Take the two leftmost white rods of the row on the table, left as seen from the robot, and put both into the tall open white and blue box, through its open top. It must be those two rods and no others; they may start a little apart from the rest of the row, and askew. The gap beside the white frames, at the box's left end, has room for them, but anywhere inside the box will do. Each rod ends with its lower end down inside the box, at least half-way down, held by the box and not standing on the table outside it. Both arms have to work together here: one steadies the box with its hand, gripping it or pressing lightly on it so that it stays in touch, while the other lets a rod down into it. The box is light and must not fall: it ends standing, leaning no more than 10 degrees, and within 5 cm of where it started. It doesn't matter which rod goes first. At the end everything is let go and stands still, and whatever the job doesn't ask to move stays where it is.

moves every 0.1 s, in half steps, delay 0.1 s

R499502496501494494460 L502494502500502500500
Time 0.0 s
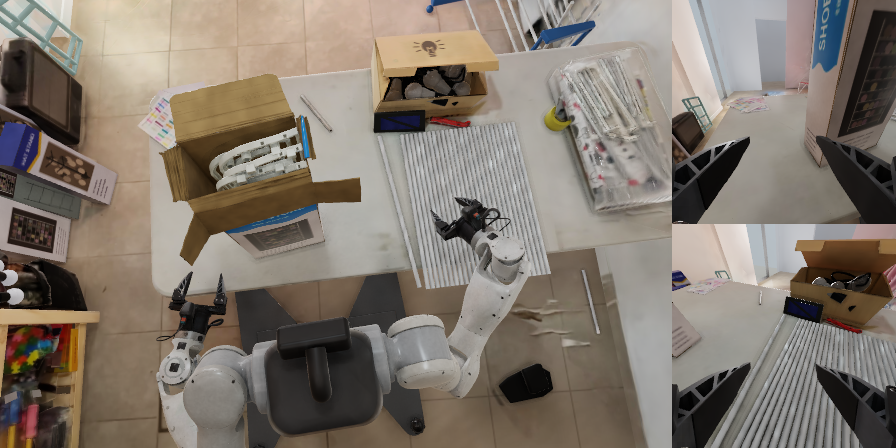C577 R580790329458558570586501551080e576776217 L411789279510527596599500490080e441742153

R498506491500488488460 L505488505500504500500
R497514483501476476471 L511474508502510500500
R494516476503466466490e556458472 L514464511502514498500
R495524464501452453500e572440467 L517452516502518498500
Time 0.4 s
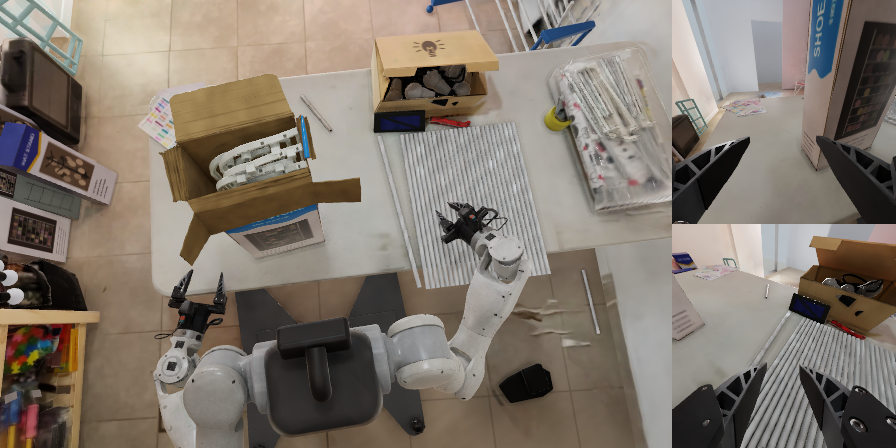C577 R580791327457562566579490561038e579774216 L413786280515526595599499485080e439742153

R495532454501444443500 L521444520504520501500
R495532454501440441500 L522438521504522501500e466508510
R491532453501440441500e561430477 L522434523504524501500e461510513
R492532456501440441500e561424479 L520432524506524501500
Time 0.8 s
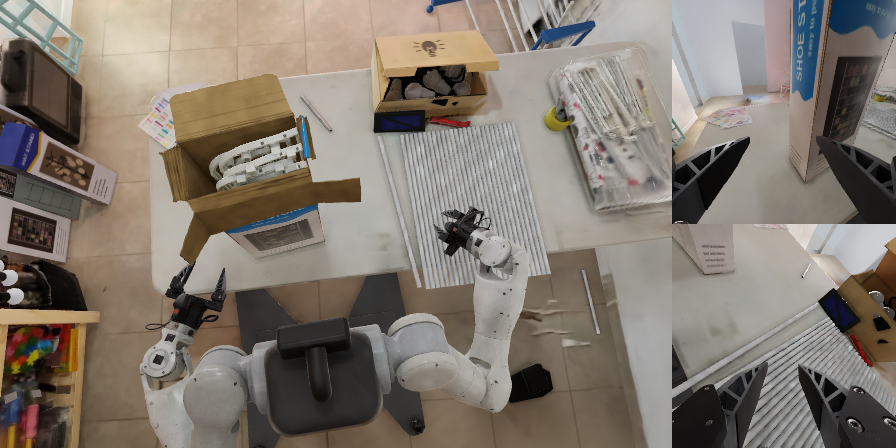C577 R578797319462578551534461586037e592761210 L418773285531524592595498469080e430742154

R491534449500438439500 L522432525504524501500
R490532449499436443500 L522434523504524501500
R484532448500434449500 L524432523506524501500
R480532443498430459500 L522434523506522499500
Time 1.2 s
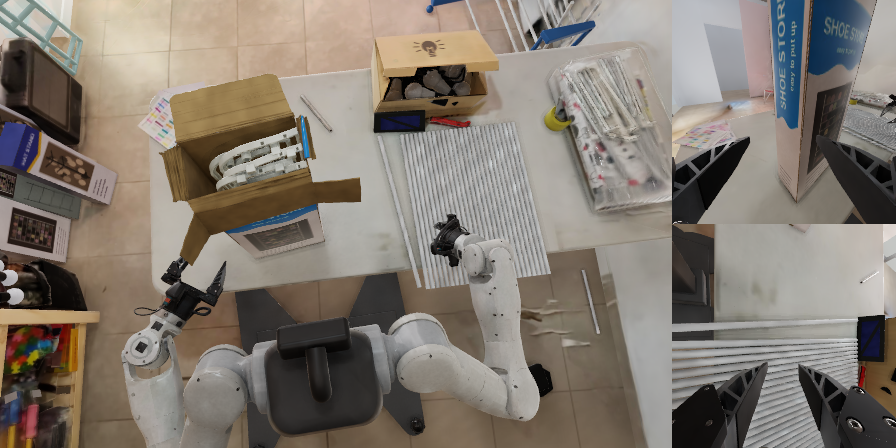C577 R577802311476589539482456588037e600750207 L422761288545522587589498455080e421743158

R478532437493428464500 L522434523506524501500
R476532432490426469500e528446501 L520436522504524501500
R471530429488422475500e527448507 L520436522504522501500
R471532427487420475500 L517446520504518501500
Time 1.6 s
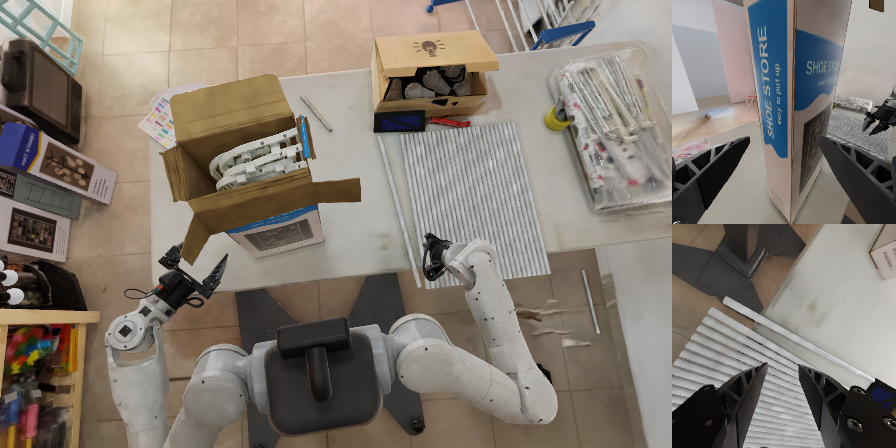C577 R572808299481595525430469564037e605741207 L427748293559519579580499440080e409744165

R471532427487420475500 L513454517504516501500
R471530431487422475500 L508470512504510501500
R471528431488424477500 L505480507502506500500
R475522442489434482500e527450548 L504490503
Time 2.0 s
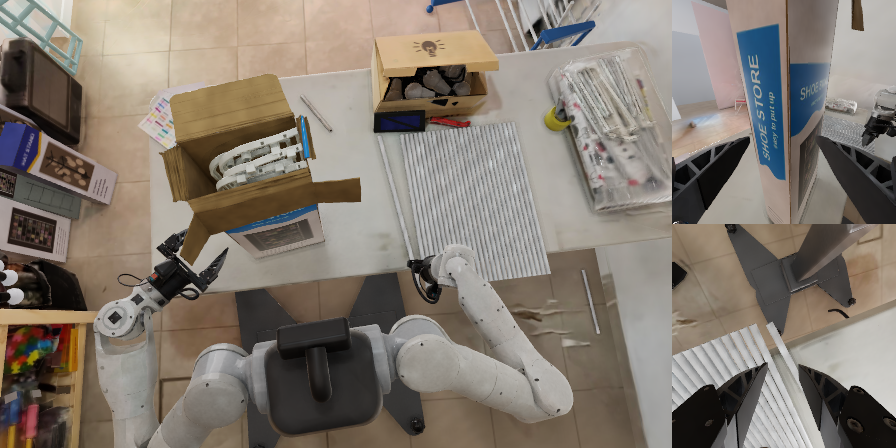C577 R566814285490599508402489516037e609734211 L430741296566518573574500433080e401744172

R479520451491446484500e527446558 L500496502
R487516461492460486500
R489510471493472493500
R494504487496486497500
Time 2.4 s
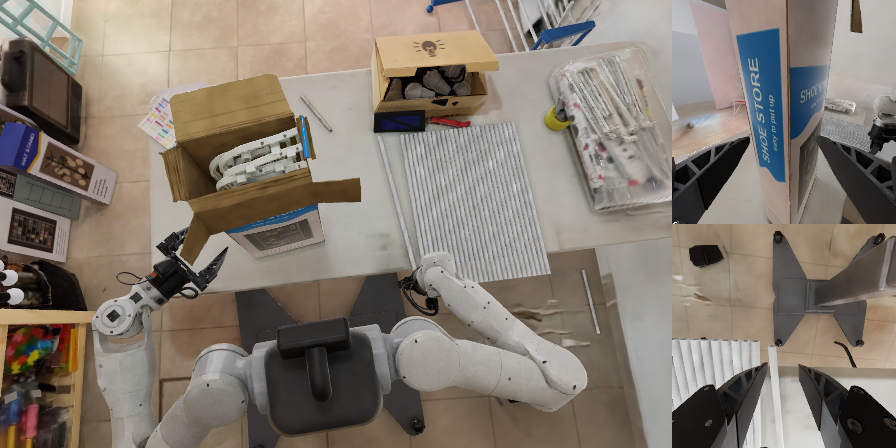C577 R563818277499600501402499483037e613726219 L430740296567518573574500432080e400744172

R497502495e504490513
Re502492509
hold
hold
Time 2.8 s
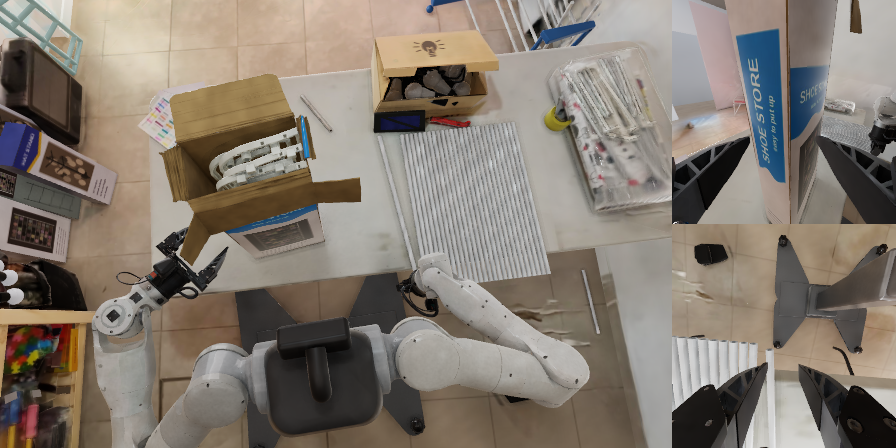C577 R562818276499600500402499479037e614725221 L430740296567518572574500432080e400744173

hold
R506506501500500500486 L506500503
R512512502500500500486 L511502508
R522528500498500498492 L523504517
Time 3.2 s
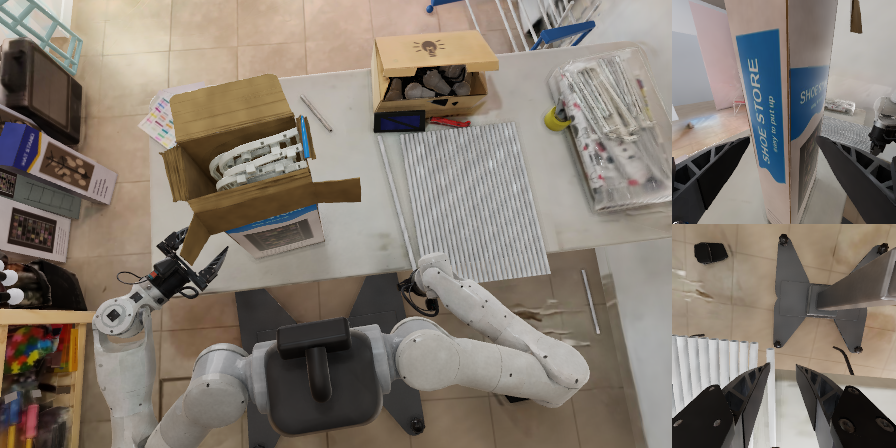C577 R563819276499600500402499478027e614725221 L430740296567518572574500432080e399744173

R527540499 L532506525
R522542502 L538506526
R516538503e505488527 L536506523
R508532502e505486536 L530504516
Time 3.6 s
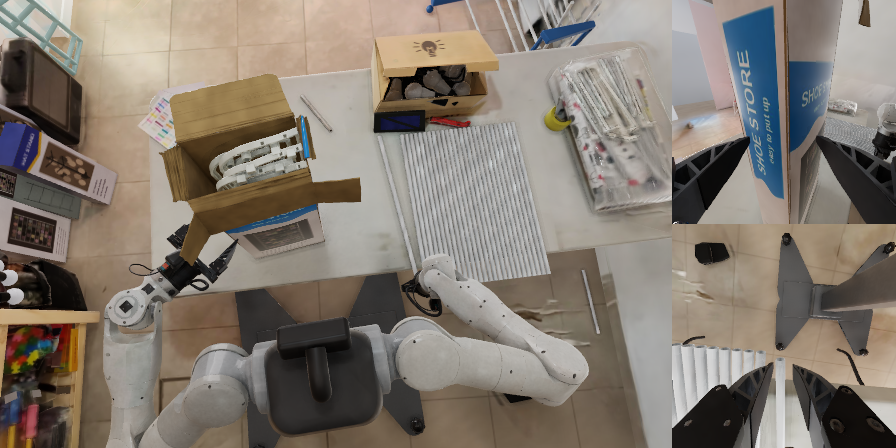C577 R567826276500600500402500479023e614725223 L436741301566518573574500433080e396744176

R505532495 L523502508
R501522496 L513500505
R502512502 L508498502
R501506504 L504498501
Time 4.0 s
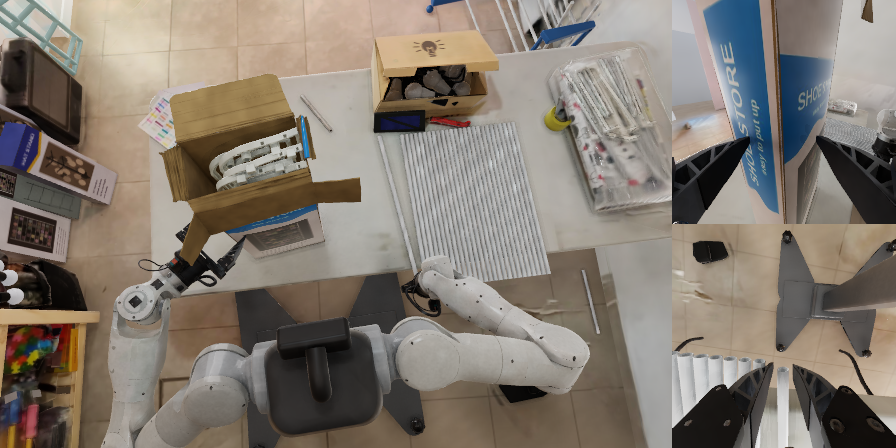C577 R567832276500600499402500479023e615723229 L440741303567518572573500432080e394743178

hold
hold
hold
hold
R500500500500500500477 L504502501
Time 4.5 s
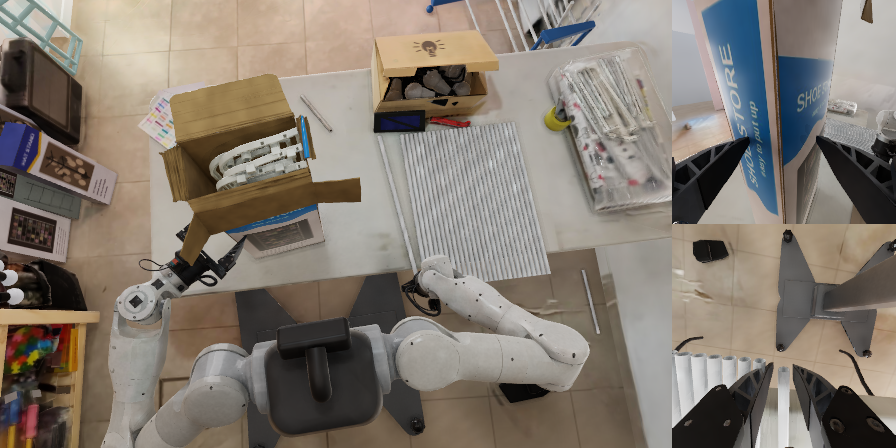C577 R568832276500600500402500478023e615723230 L440741303567518572574500432080e394743178

R500500500500500500477 L506500501
R500500500500500500488 L504500501
R500500500500500500488
R500500500500500500488
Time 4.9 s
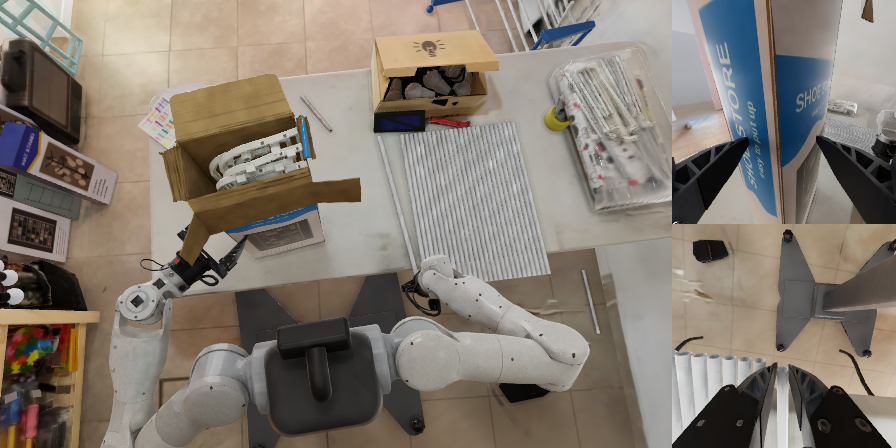C577 R568832276500600500402500478013e615723229 L441741303567518572574500432080e394743178

hold
R500492500
R500484500
R498468500
R500454498502502502490
R507432507505512505490
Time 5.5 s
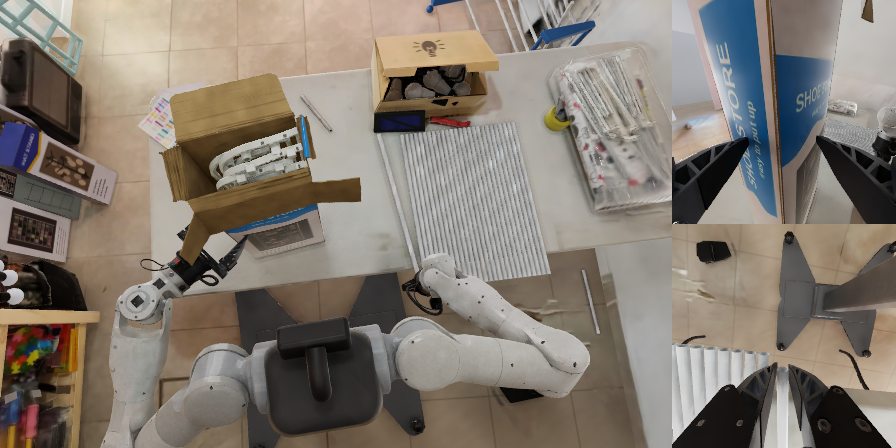C577 R568827277501600500403501477013e614724224 L441741303567518573574500432080e394743178

R514416513508522510490
R525402527516532513490
R536394535517542516490e468492410
R547388544521550518490
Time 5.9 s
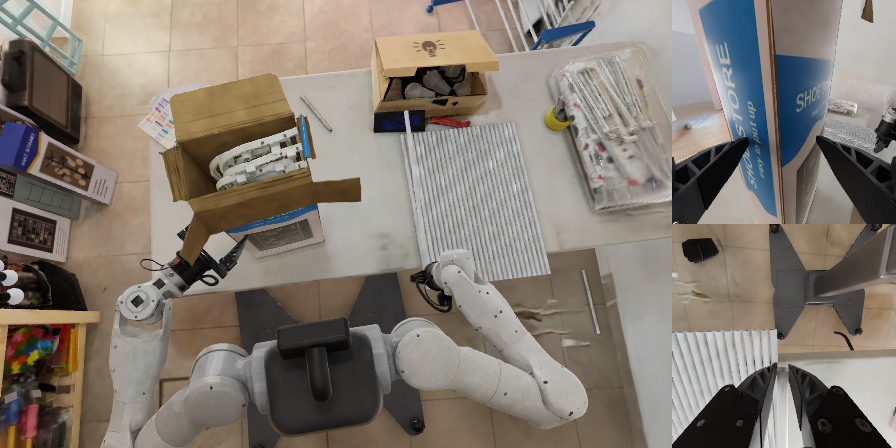C577 R571809283493599509400494494013e610725208 L441741303567518573574500432080e394743178

R551386551524554521490
R551382555526556521490
R549382554524556521490
R532382555520550524490e495518495
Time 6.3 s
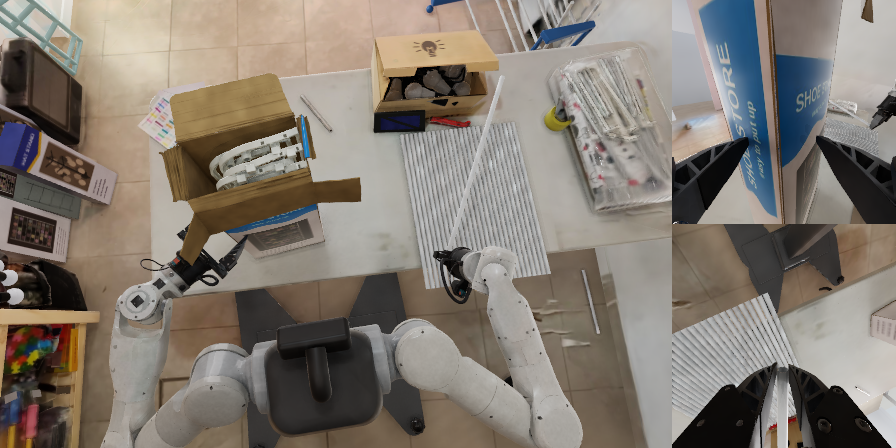C577 R580784295485594530407475529013e605724197 L441741303567518573574500432080e394743178

R520382557517544526490e505528517
R495370570519536530490
R478372569516530534490
R465366577518526534490
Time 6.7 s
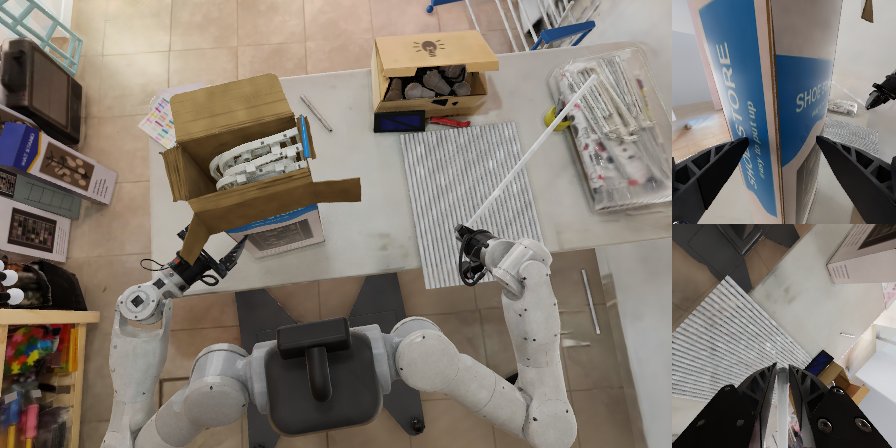C577 R582761305477587544428454553013e606728202 L441741303567518573574500432080e394743178

R461362576518526534490
R457360573516524534490
R458364571516524534490
R456364569516524534490
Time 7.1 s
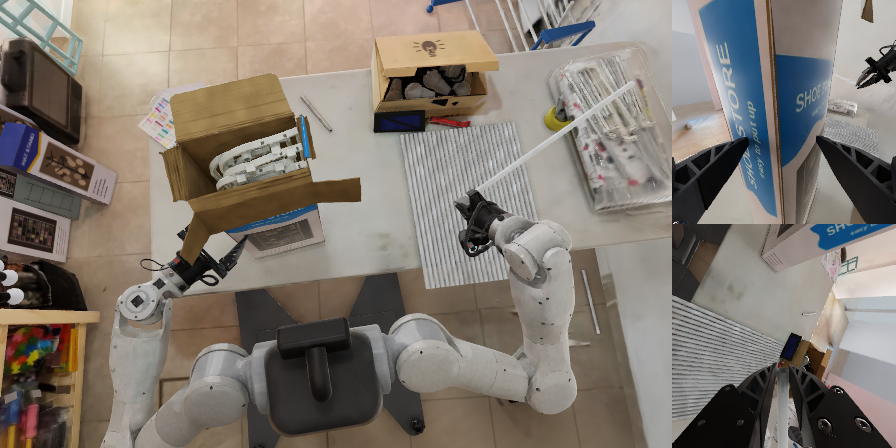C577 R574735320467575558456434561013e612732220 L441741303567518573574500432080e394743178

R454366567514524535490
R455366565514522533490e510456583
R457368563514522533490e505448578
R457356553514520535490
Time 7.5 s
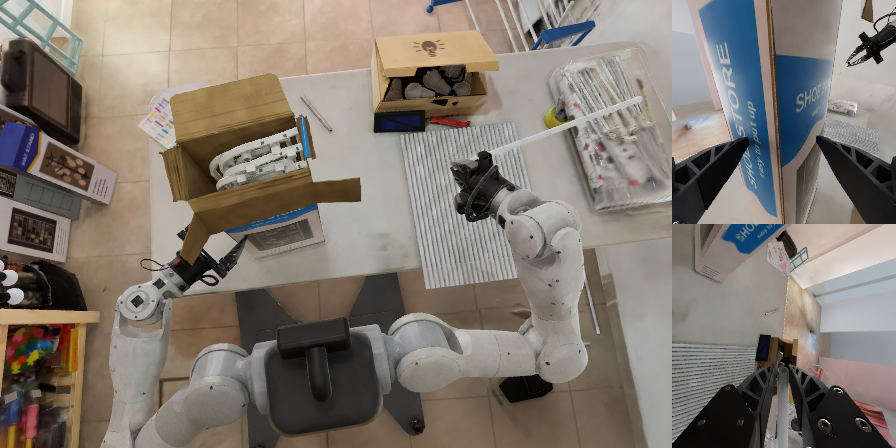C577 R565706335461558572493420560013e614722237 L441741303567518573574500432080e394743178

R459360543507518536490
R460360529501512537490
R460360515497506536490
R465354501492502539490
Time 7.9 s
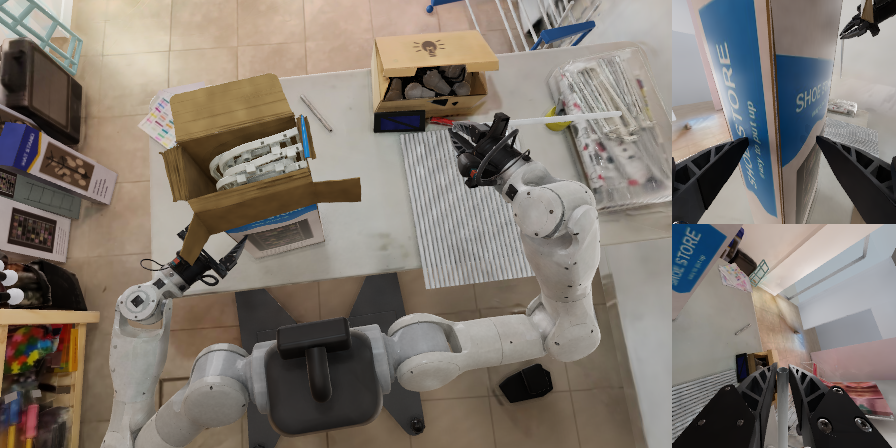C577 R559682341455547576519422559013e614710246 L441741303567518573574500432080e394743178

R465352491490498541490
R466350487488496542490e473402513
R464352485488496542490e467398504
R472332476494500542490
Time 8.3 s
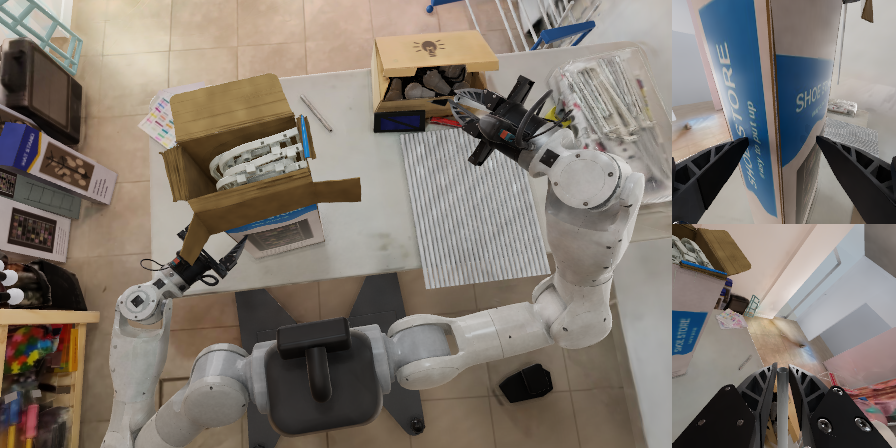C577 R552651341440537571544441568013e608691253 L441741303567518573574500432080e394743178

R468338477492498541490
R468358486488498540490
R466366487488496540490
R467388490490496533490e445426500
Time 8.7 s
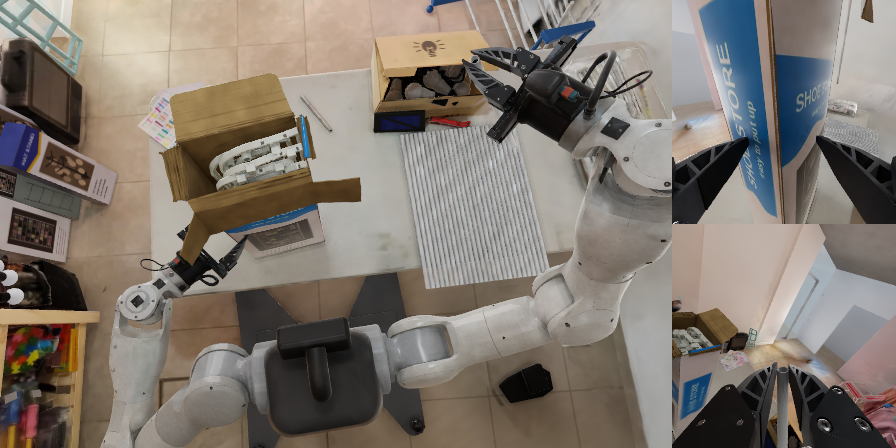C577 R547620336429521567558463573013e599675254 L441741303567518573574500432080e394743178

R473408495491498527490e446434494
R483430491497500516490
R485454491498498510490
R490482498
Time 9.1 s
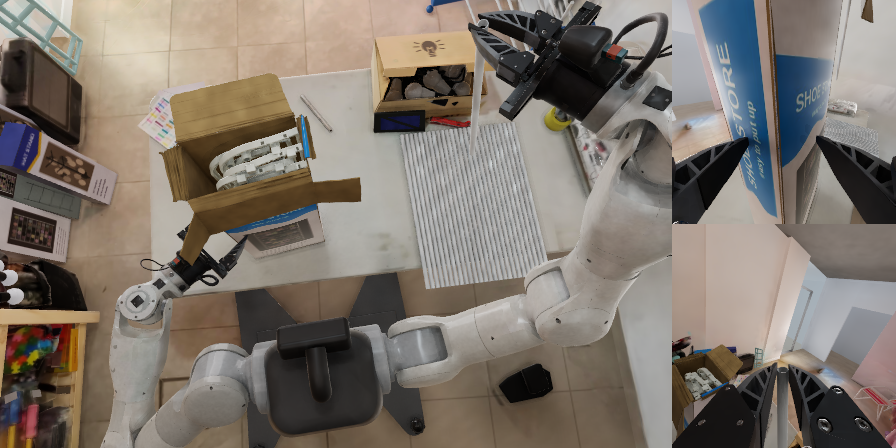C577 R543606335426514566562475575013e592665255 L441741303567518573574500432080e394743178

R494496499
hold
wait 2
R498488487501500504490
R502478478503500507490
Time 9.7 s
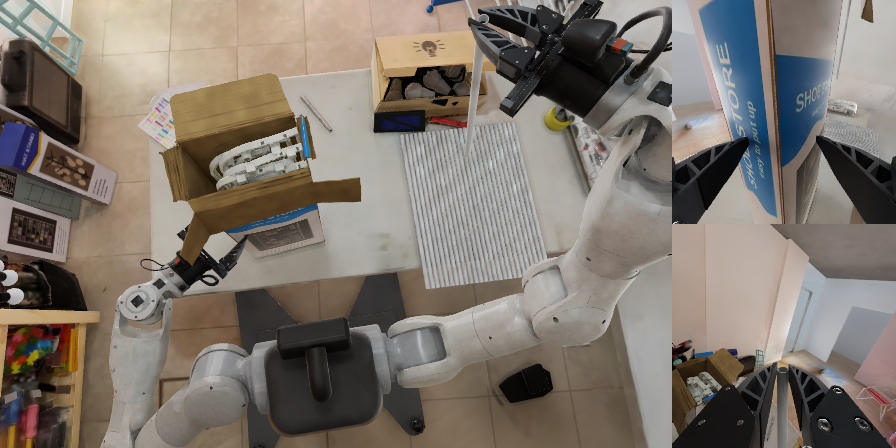C577 R543605335426513566562477575013e591664254 L441741303567518573574500432080e394743178

R509450455507500516490
R513428435510500522490
R516404409513500529490e506490456
R520388396514500533490e500480435
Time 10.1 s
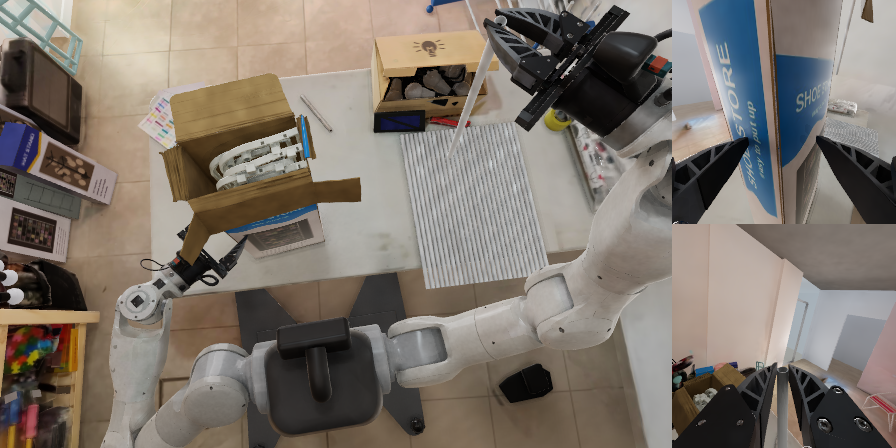C577 R544594325425501566565481574013e592664251 L441741303567518573574500432080e394743178

R523376382518502534490
R520370378520502534490
R508378383518498534490
R499380388516496534490
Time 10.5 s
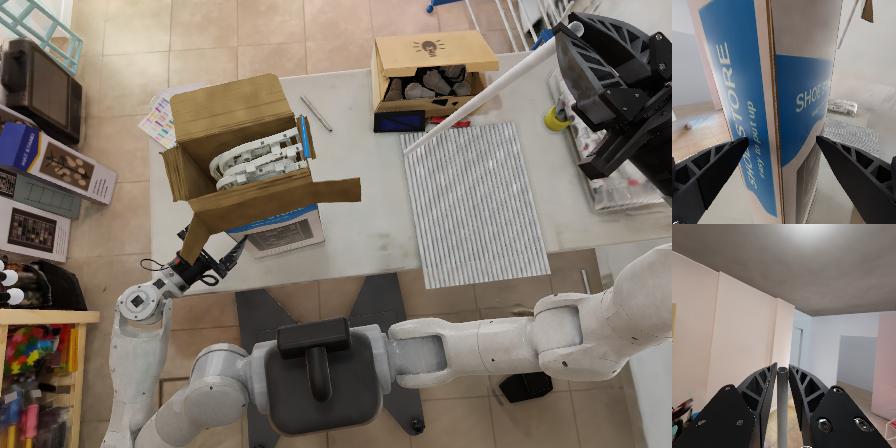C577 R549567301429472564568493573013e590660240 L441741303567518573574500432080e394743178

R466396404515488529490e467470469
R440410423513484525490
R404444459508480514490
R377466482503474505490
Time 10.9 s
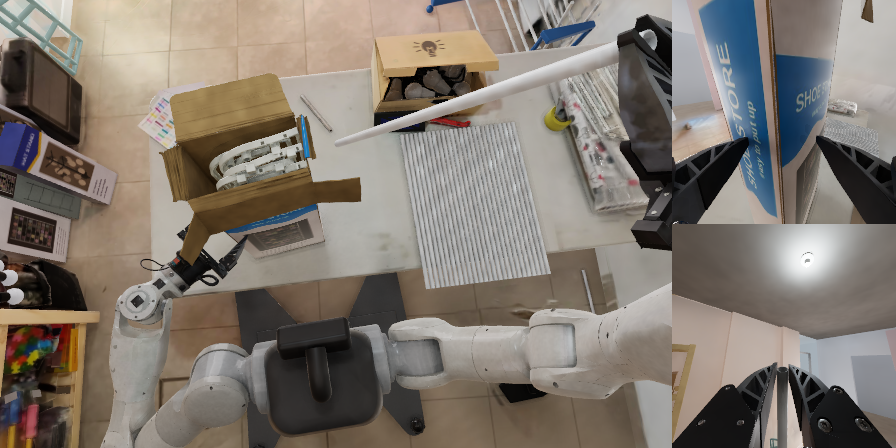C577 R541550286430454554562498579013e585655237 L441741303567518573574500432080e394743178

R353498522497476495490
R342510539496476491490
R339524544492476488490
R341526541492478488490e432472527
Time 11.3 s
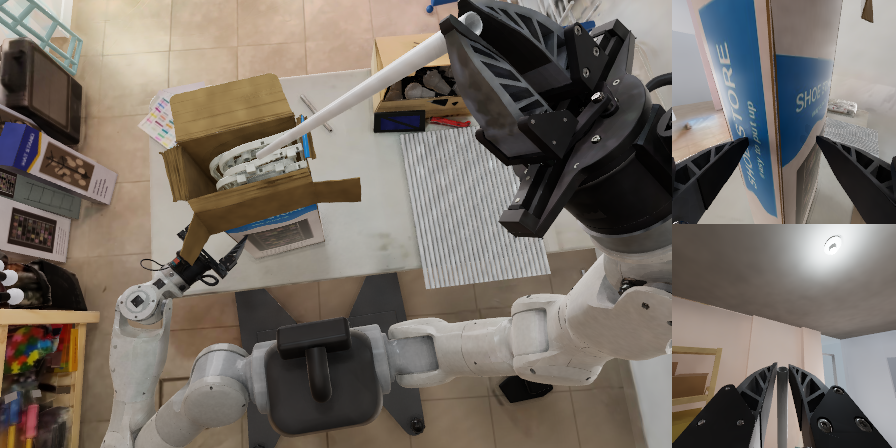C577 R513548288420456541546498589013e576651241 L441741303567518573574500432080e394743178

R352530528497482485490e433476518
R361534522499488484490
R373540512499490484490
R380546509499492484490
